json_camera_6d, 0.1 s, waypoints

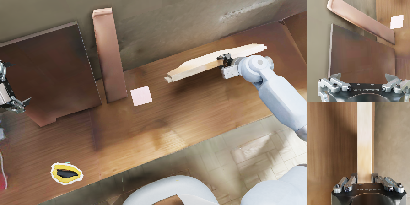R 306 -194 1143, -20 -25 95, -29 -91 -30, 30. L -385 -62 706, 2 -31 95, 28 91 29, 103. Camera 1183, 0 -32 -95
{"right": {"position": [0.306, -0.194, 1.143], "rotation": [-0.937, 0.332, -0.105, -0.289, -0.909, -0.299], "gripper": 0.030}, "left": {"position": [-0.385, -0.062, 0.706], "rotation": [0.960, -0.260, -0.102, 0.279, 0.914, 0.294], "gripper": 0.103}}

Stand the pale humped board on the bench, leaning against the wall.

{"right": {"position": [0.304, -0.194, 1.143], "rotation": [-0.938, 0.328, -0.109, -0.284, -0.911, -0.300], "gripper": 0.000}, "left": {"position": [-0.384, -0.061, 0.706], "rotation": [0.961, -0.259, -0.101, 0.277, 0.915, 0.294], "gripper": 0.103}}
